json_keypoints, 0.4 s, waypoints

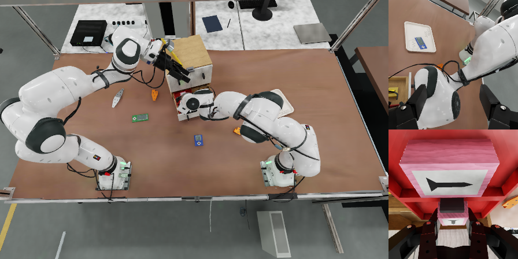R 479 78 99, 65 20 -73, -27 96 2, 41. L 324 29 485, -21 -81 -55, -90 -7 44, 76. Camera -274 -8 1192, 41 1 -91, -1 -100 -2
{"right": {"points": [401.2, 54.1, 186.7, 487.6, 48.5, 98.2, 471.0, 107.0, 99.2]}, "left": {"points": [348.4, 125.9, 550.6, 280.5, 25.5, 505.6, 366.7, 31.9, 463.7]}}

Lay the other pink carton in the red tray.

{"right": {"points": [404.3, 55.2, 180.6, 484.9, 64.1, 91.2, 477.8, 89.6, 91.2]}, "left": {"points": [348.3, 125.9, 550.9, 280.8, 25.7, 505.2, 367.0, 32.0, 464.1]}}
